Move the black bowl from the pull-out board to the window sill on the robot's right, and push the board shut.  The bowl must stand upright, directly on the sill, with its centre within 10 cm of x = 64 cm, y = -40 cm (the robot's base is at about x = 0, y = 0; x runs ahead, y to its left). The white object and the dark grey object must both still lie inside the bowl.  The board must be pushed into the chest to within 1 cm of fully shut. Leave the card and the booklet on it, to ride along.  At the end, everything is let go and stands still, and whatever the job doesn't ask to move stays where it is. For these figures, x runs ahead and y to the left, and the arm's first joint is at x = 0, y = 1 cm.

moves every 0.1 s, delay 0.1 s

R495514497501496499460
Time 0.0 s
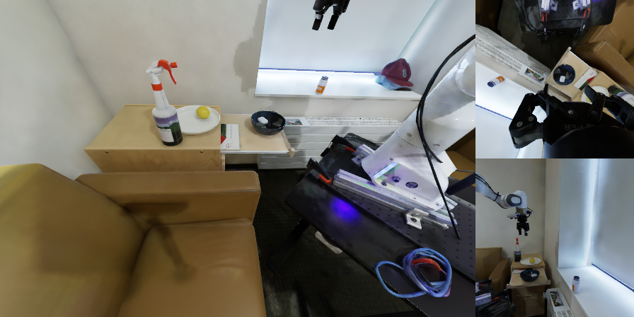C545 R572518421497600505421501439090e645435325

R490528495502492499460
R488531495502491499461
R487537494503489498471
R486539495504487497481
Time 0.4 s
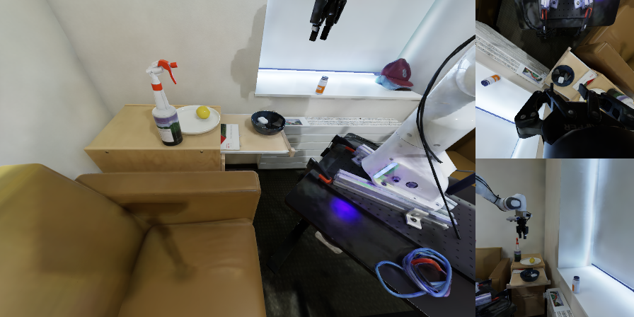C545 R569525419497600505425501434057e644434327

R485542495504486497490
R489533497504489497500
R489534497504488498500
R488536497504487498500
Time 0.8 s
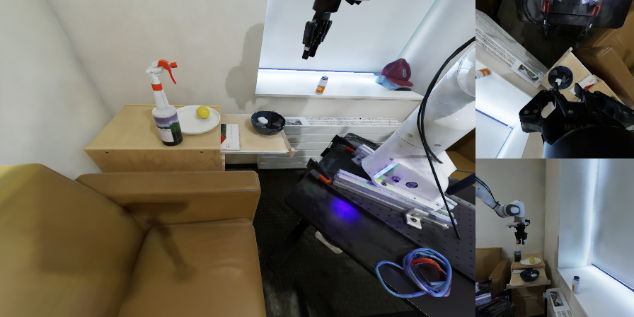C545 R564537417499600507432504427047e641433330

R486540496504486498500
R489532497504488497500
R488534497504488497500
R486536497504487498500
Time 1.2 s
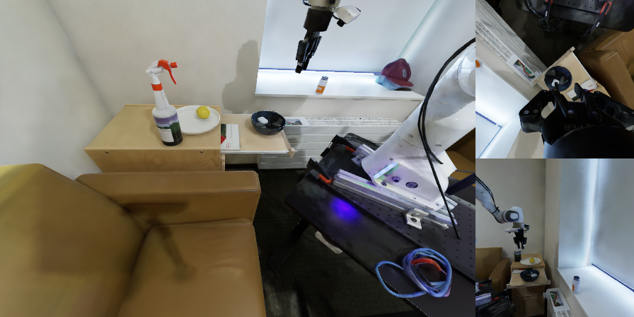C545 R561548415500600509440507420047e636433334

R484541496504486498500
R488533497503488498500
R487535497503488497500
R486536497504487498500
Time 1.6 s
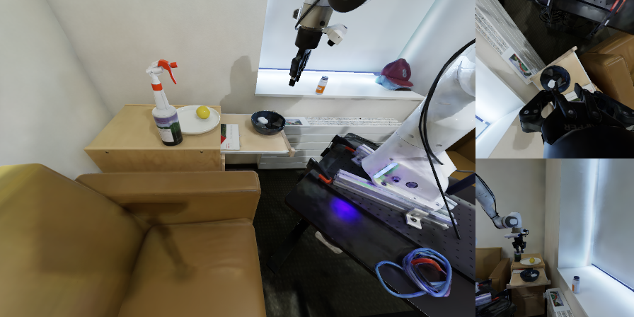C545 R557558413501599512449510414047e630432339

R483541496504486498500
R487534496503488498500
R486535496503488498500
R484537497503488498500
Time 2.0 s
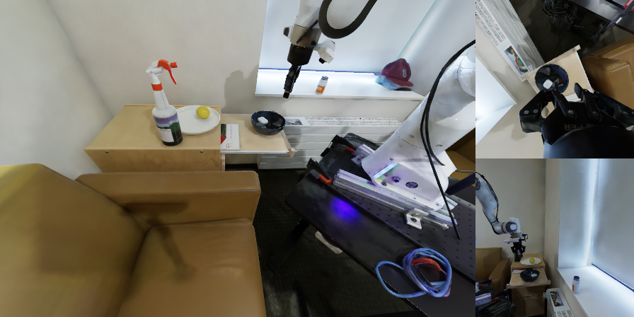C545 R554569411501599514460514409047e623433345

R482541495504488498500
R485534496503491499500
R485537496503491499500
R484539498503491499500
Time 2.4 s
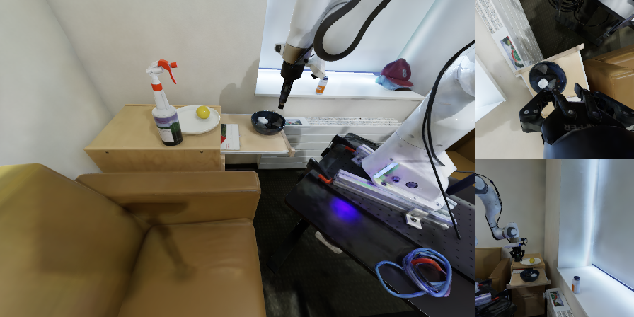C545 R550580409502599517471517406047e615435352

R483540499503490499500
R484535500502492499500
R486532504502493499500
R488528507502493499500
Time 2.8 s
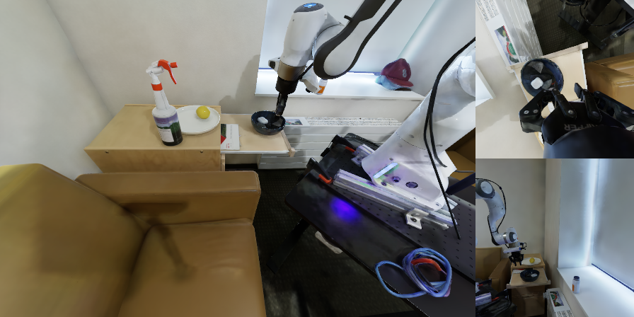C545 R548591407502598519481519404047e607438359

R489524508502493500500
R490521508502494500500
R491517507502495500500
R492514507502496500500
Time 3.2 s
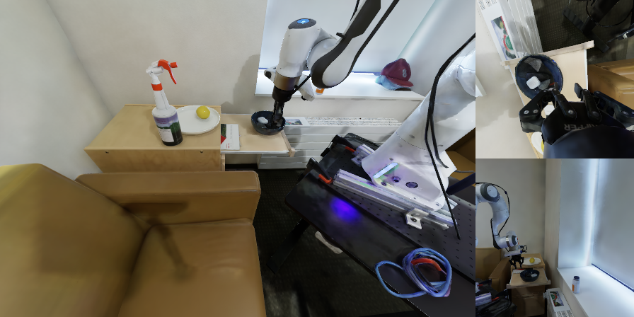C545 R547598408502598520488520403047e601442364

R492512506502497501500
R493510506502497501500
R493510506502497501500
R494510506502497501500
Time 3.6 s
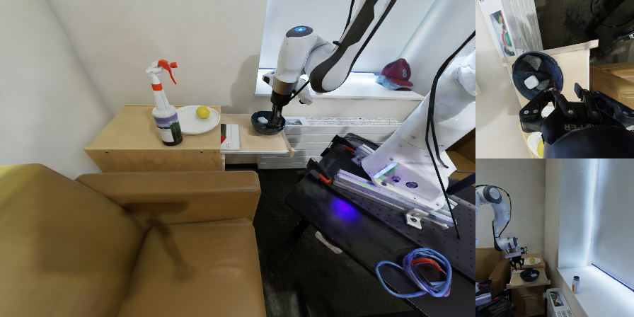C545 R546601409501598521492521403047e598444366

R494507505
R494504505
R494501505
R494500505
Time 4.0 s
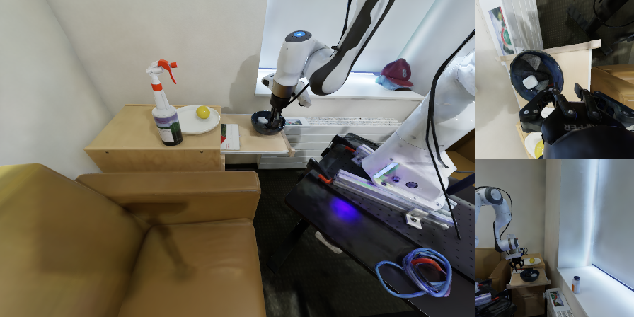C545 R546603409501598521494521402047e596445367

R495499504
R495499504
R496500503
R497500502
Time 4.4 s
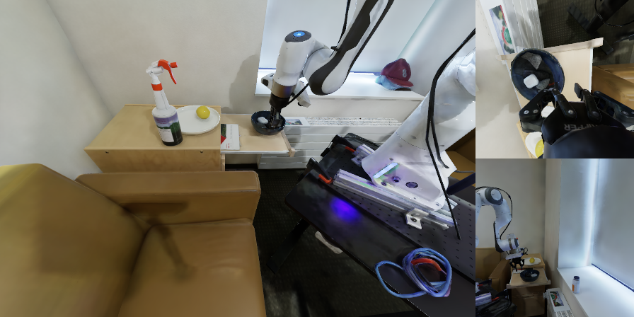C545 R545603410500598522493522403047e596445367

hold
hold
hold
hold
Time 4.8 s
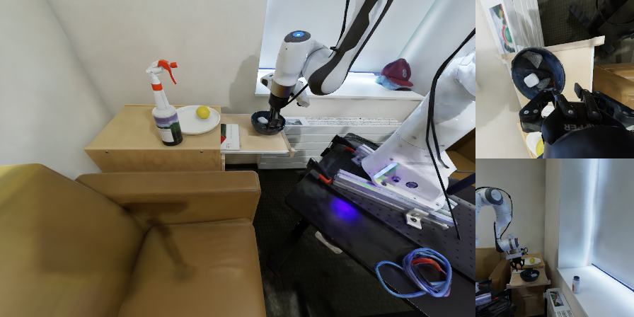C545 R545603410500597522493522403047e595446368

hold
R500513503
R499526505
R499537508
R499544509
R498537508
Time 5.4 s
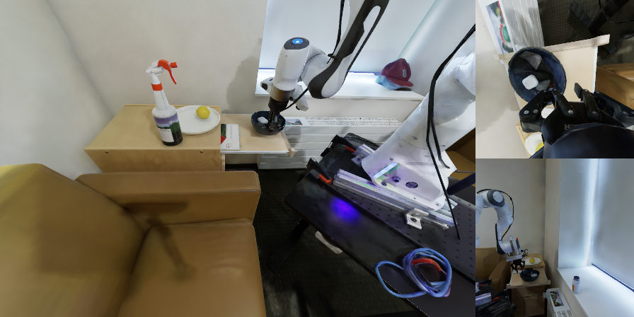C545 R545610411500597523493522403047e590450370

R497527506
R496516505
R496507503
R496502503501500500460
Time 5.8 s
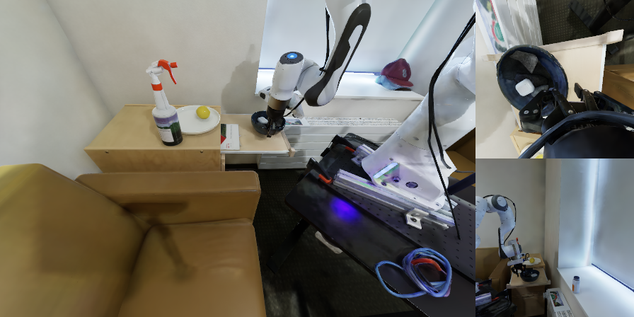C545 R545617413500598522493522403047e584456372

R498500502501500500460
R498499501501500500460
R499499500500500500467
R499500500500500500477
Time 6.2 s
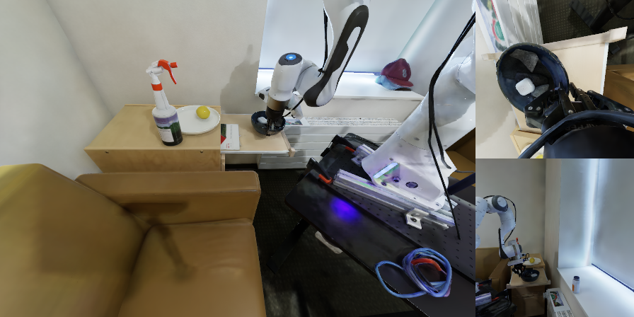C545 R544617413500597523494523403014e583456372

R500500500500500500487
R499500500500500500491
R499500500500500500491
R499500500500500500491
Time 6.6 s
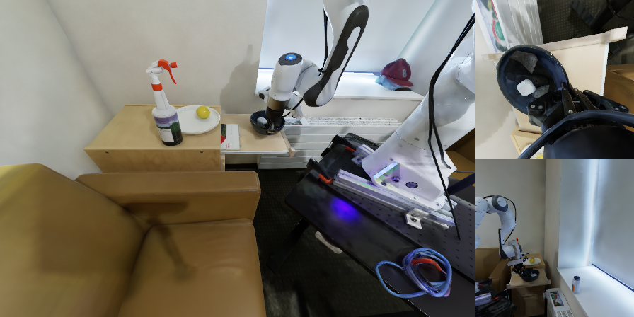C545 R545617413500597523493523403010e584456372

R499500500
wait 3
R499492500
R499483500
R500467501
R502451503
R507435510
R514423514
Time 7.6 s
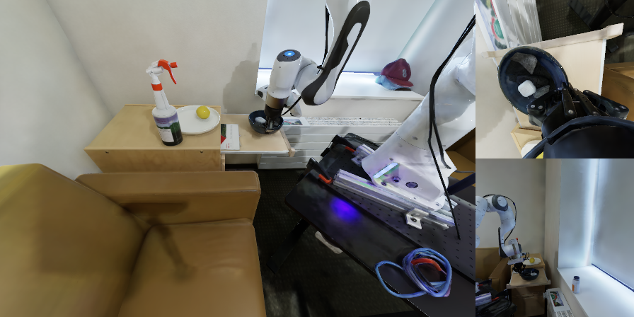C545 R542612413500598521493521403010e588453372

R517435511
R519452505
R517470499
R514482495
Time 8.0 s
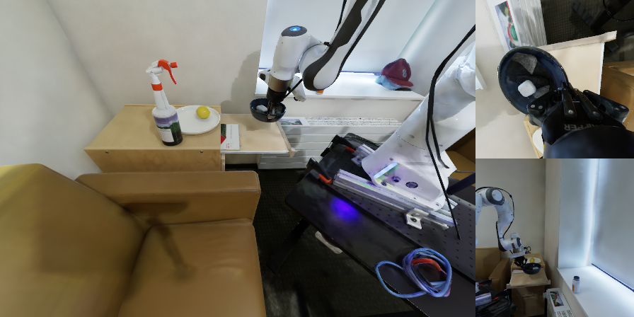C545 R543600417499597523492523403010e597446369

R511486496
R508486498
R506485501
R504485503
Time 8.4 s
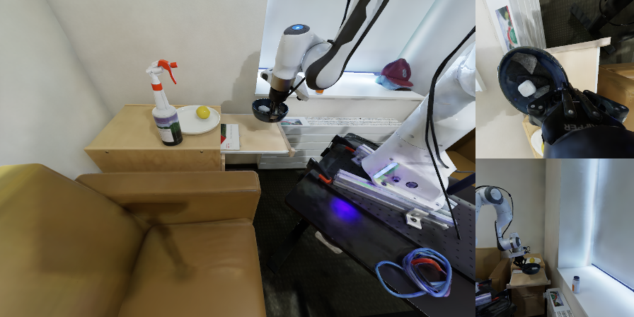C545 R546599415501598522493522403010e599444368

R502489502
R501494501
hold
R498502500
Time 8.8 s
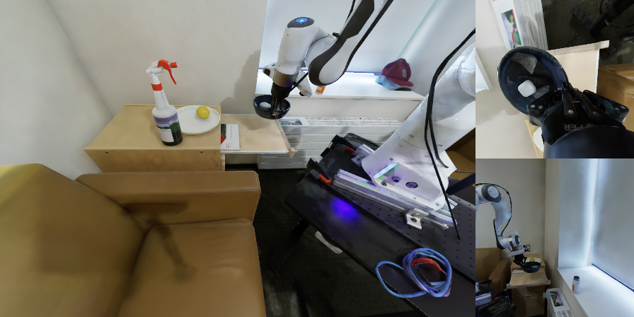C545 R546595416500597523493523403010e602442366

R498504500
R498503501
R498503501
R498503501
R498503501
R498503501
R498503501
R498503502
R497502502
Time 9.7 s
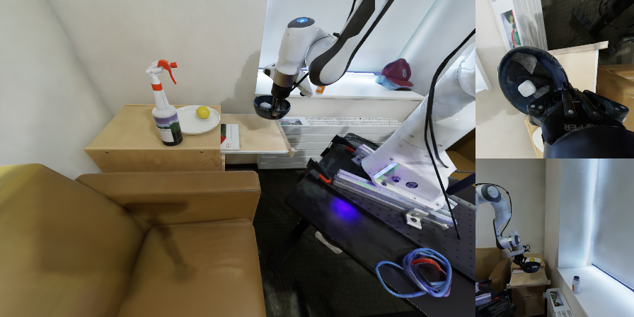C545 R547596416501597523494523403010e602442366

R497501502
R497500502
hold
hold
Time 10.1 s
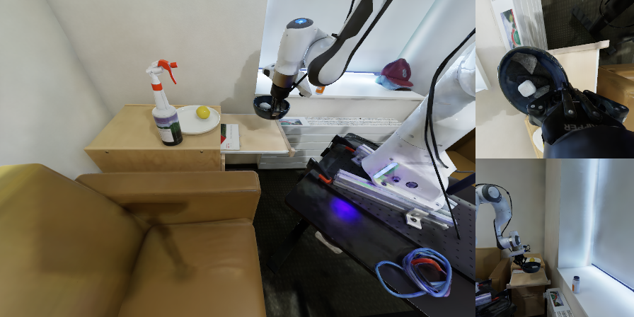C545 R546596416501597523493523403010e601443366

hold
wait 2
R507498512
R514495525
R515495527
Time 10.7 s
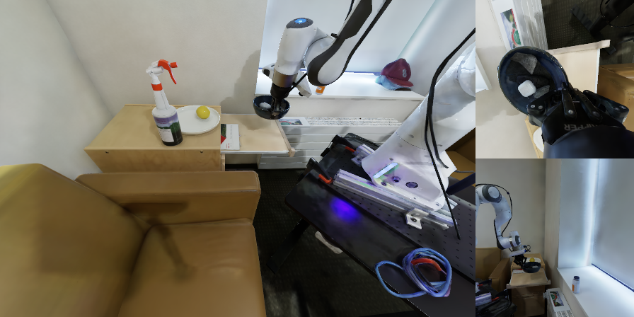C545 R547596418501597523493523403010e602443367

R518493534
R519492537
R520491540
R516493532
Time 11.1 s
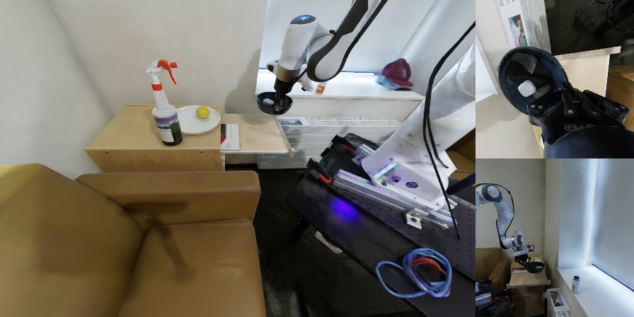C545 R553594429501597522493522403010e604443369

R516493533
R516493534
R518492538
R514494532
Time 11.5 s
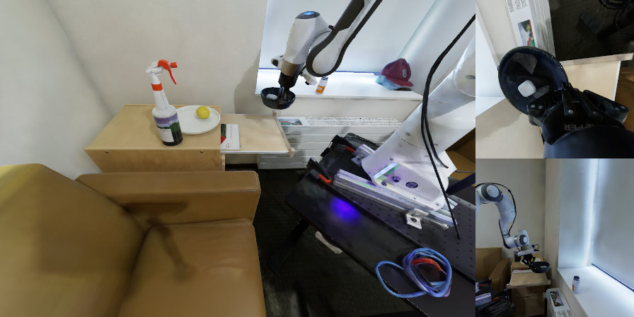C545 R558592439501597523493523403010e607443372

R515494534
R516495535
R518494540
R515495533
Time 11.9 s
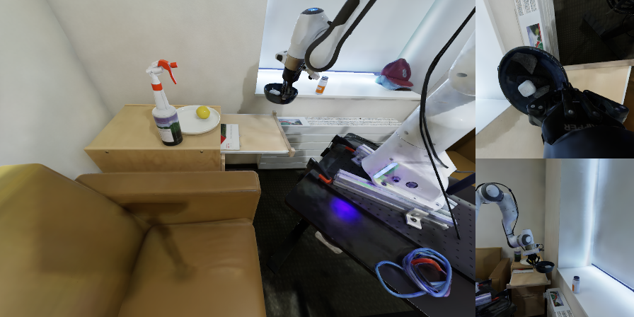C545 R564590449500597523493523403010e610443375

R516496535
R516496536
R518496540
R515497534
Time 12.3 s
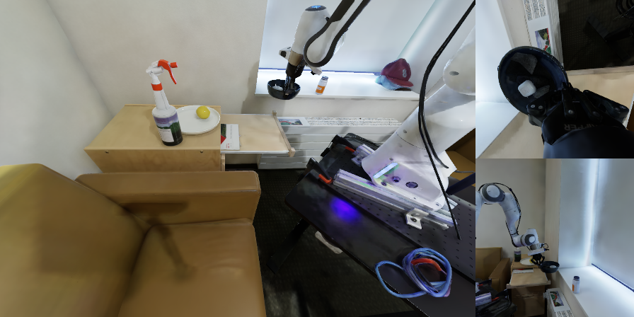C545 R569588460500597523493523403010e612444378

R516498536
R516499538
R517498542
R514499536
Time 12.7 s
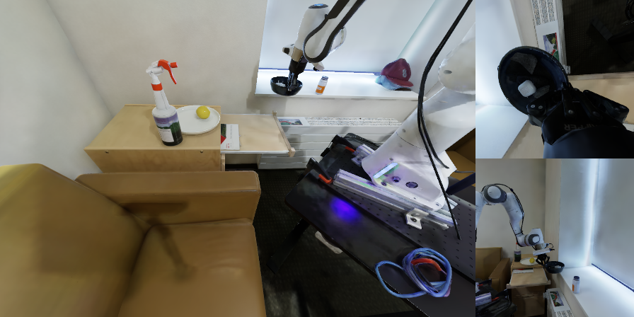C545 R575587470500597523493523403010e614446382

R515500537
R515501539
R517502543
R514502537
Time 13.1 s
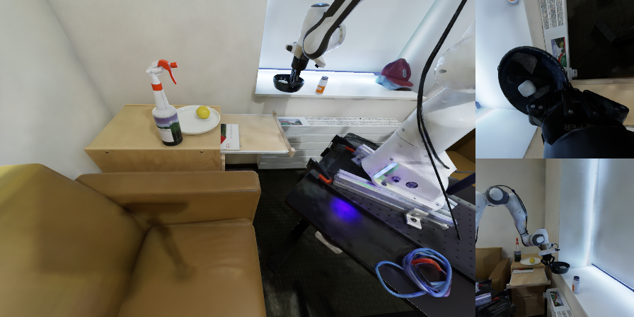C545 R580586481501597523493523403010e616449387

R515503538
R516503540
R517503544
R514503537
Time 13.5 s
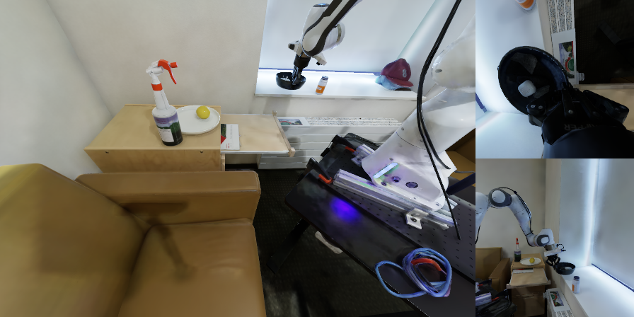C545 R586586491501597523493523403010e618453392

R514507537
R512510535
R511511533
R507509526
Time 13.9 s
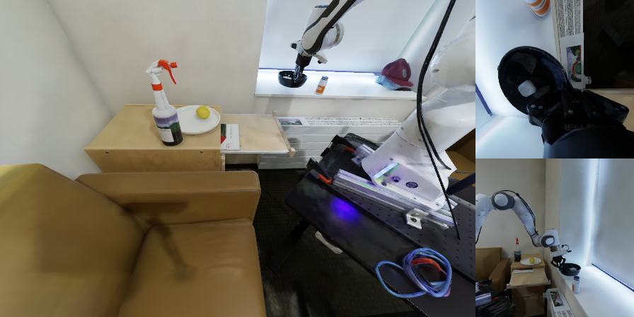C545 R591587501501597523493523403010e619457396

R504512520
R502515515
R501516511
R501514509
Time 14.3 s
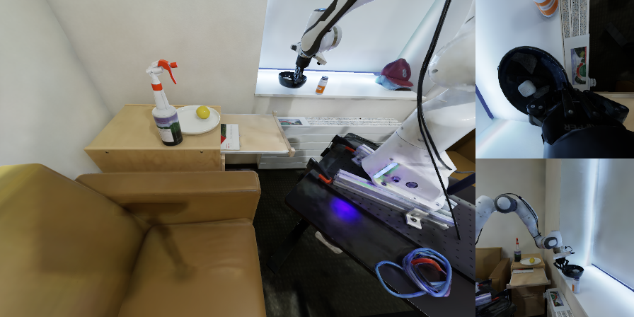C545 R592591505501597522493522403010e620461400

R501513508
R500511507
R500510507
R500509506
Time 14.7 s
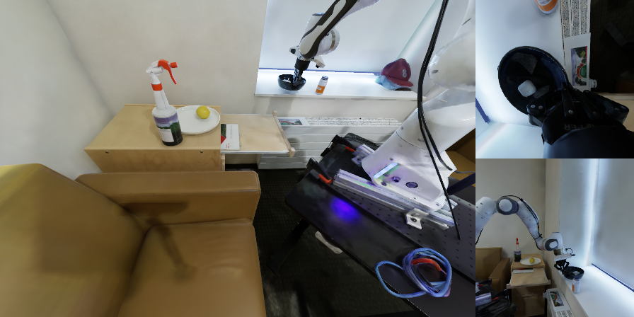C545 R592594505501598521493521403010e620463402

R500508506
R500507506
R500506506
R500506506502499500537
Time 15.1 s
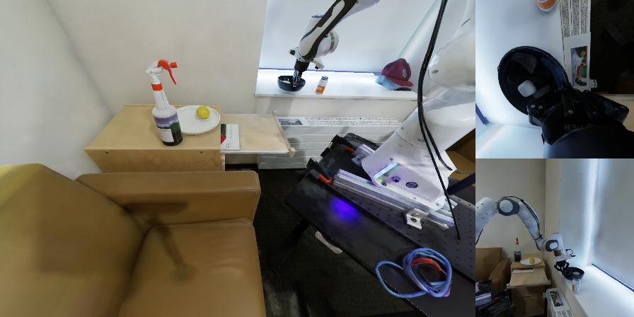C545 R592595505501598521493521403010e619464403

R501506506502499500537
R501506505502499500536
R502509501500499500526
R503512498500499499517
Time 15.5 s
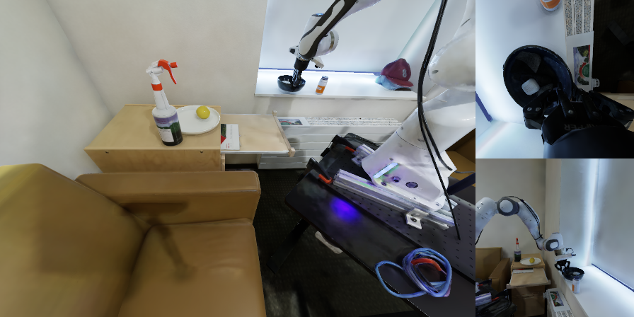C545 R592594507500597523493523403039e619464403

R503512497499499499508
R503511498
R502507498
R501503500
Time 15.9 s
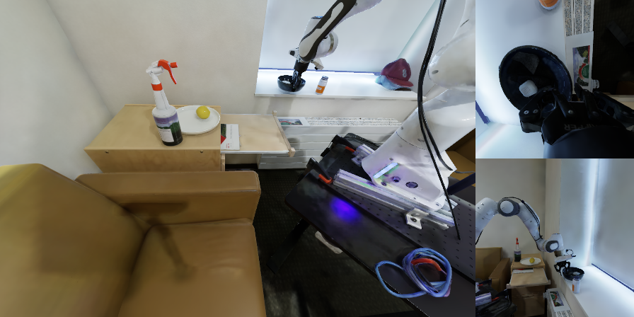C545 R592597507500598522493522403047e619465404

hold
R500498501
R500498501
R500498501
hold
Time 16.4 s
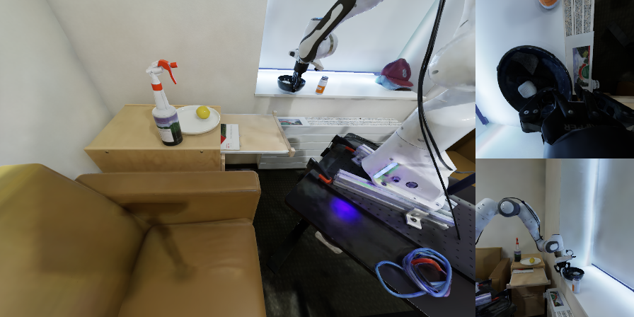C545 R592597507500597522494522403047e619465404

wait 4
R500484495499500500500
R500468491498499501500
R499455479496498501500
R498446467495497502500
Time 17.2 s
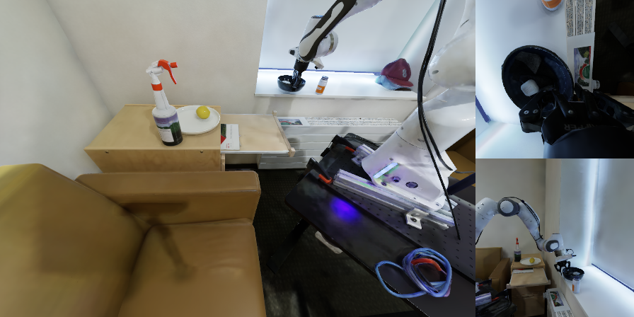C545 R592592508501597523495523403047e620462401

R498458451494497503500
R499474440494498503500
R500489432493498503500
R500497443494498503500
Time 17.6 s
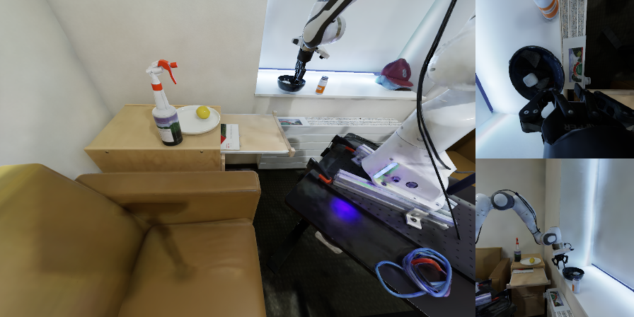C545 R591583498500598519497519402047e622454394

R499503446495498503500
R499508448496498503500
R497512446496498504500
R498509456497498504500
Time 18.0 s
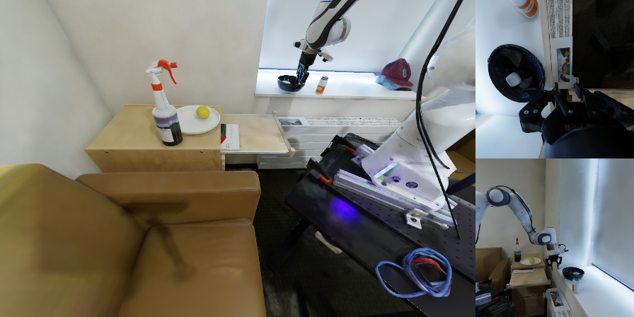C545 R591586484499599515500515401047e622450390

R497513458497498504500
R497517460498498504500
R496523458497498504500
R497518465498499504500
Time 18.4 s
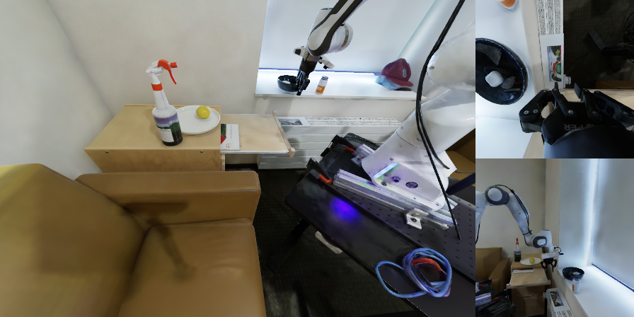C545 R590592474498599512502512401047e622449388

R497522467498499503500
R496526468498499503500
R494532465497498503500
R494527472498499503500
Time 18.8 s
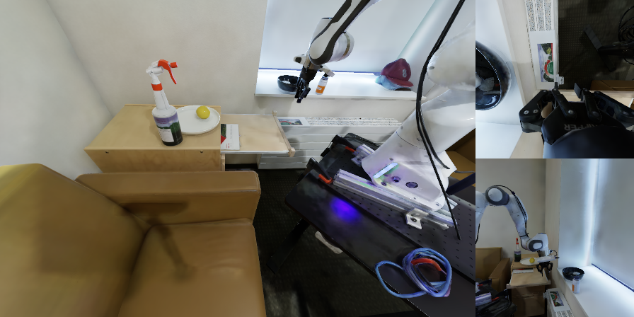C545 R589599465496600509503509400047e622450389

R495529472498498503500
R495531472498498502500
R496535469498498502500
R497529475
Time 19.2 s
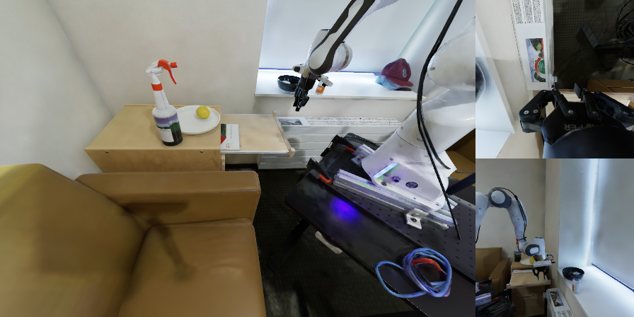C545 R588608457494600506505506400047e620453392

R496530474498499502500
R496531473498499502500
R496535469
R497528475499499501500
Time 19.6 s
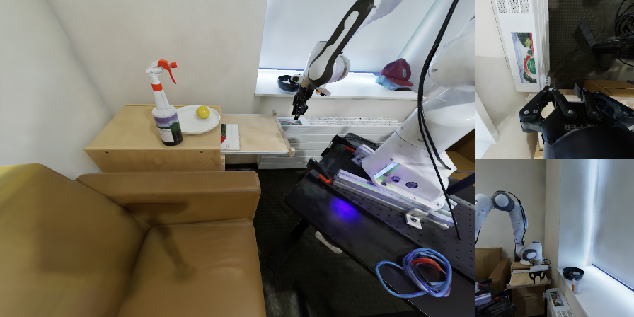C545 R587617450493600503508504400047e618457396

R493529473498500501500
R490529472498500502500
R488530472498500502500
R478526474499501503500
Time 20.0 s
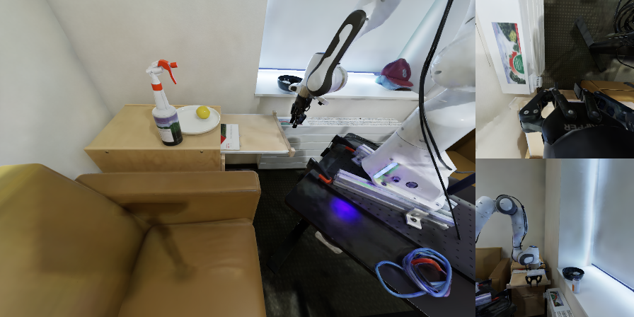C545 R585625442492600501510502401047e615462400

R469520478499501504500
R465512485500502504500
R464506491500502504500
R458502495500503505500
